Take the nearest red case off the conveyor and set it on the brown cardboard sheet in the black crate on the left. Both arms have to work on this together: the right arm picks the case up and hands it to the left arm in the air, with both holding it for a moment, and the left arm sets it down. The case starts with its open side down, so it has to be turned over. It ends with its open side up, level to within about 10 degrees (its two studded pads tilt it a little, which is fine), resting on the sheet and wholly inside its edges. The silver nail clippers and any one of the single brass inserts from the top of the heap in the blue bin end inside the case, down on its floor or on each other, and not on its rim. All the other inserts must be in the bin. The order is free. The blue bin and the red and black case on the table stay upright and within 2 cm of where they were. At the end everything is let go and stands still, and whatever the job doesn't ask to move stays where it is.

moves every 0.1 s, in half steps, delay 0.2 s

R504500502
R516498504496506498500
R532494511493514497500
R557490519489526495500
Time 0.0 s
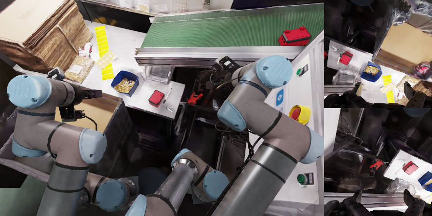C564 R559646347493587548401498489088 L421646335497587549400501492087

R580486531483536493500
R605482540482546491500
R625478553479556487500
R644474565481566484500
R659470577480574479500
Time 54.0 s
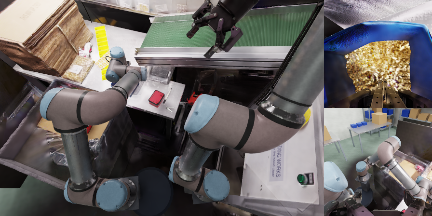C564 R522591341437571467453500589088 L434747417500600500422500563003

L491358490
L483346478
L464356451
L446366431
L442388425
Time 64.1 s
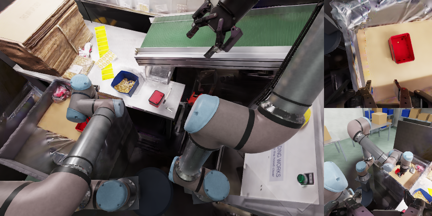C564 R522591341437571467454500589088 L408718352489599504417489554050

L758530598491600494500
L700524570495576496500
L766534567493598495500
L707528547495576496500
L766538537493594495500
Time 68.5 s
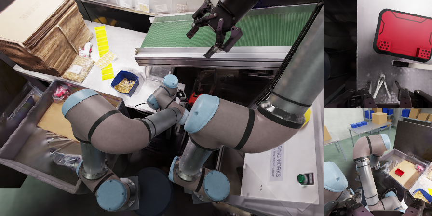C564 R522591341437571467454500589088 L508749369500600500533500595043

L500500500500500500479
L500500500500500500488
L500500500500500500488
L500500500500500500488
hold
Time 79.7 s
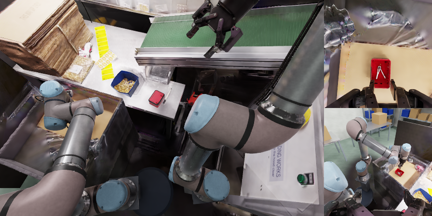C564 R522591341437571467454500589088 L376715339487599503404486525036

hold
hold
hold
hold
hold
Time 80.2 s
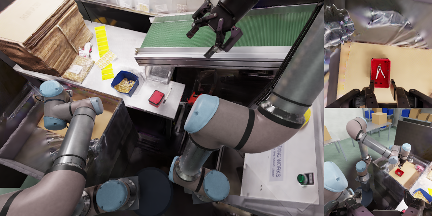C564 R522591341437571467454500589088 L376715339487599503404486525036

hold
hold
hold
hold
hold
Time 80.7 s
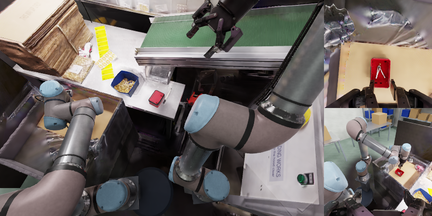C564 R522591341437571467454500589088 L376715340487599503404486525036

hold
hold
hold
hold
hold
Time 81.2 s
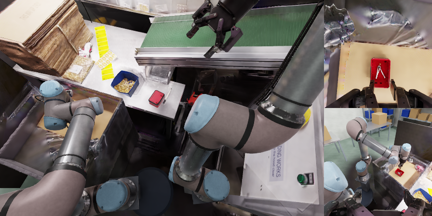C564 R522591341437571467454500589088 L376715340487599503404486525036

done
